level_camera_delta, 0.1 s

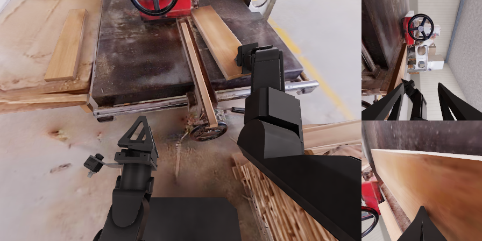R 236 452 557, -22 62 75, 18 78 -60, 0. L -83 324 173, 4 -6 100, 0 -100 -6, 49. Base. Camera 481, 0 87 50, 100 0 0

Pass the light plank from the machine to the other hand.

R507515493497501498500 L500500500500500500501 B500500500
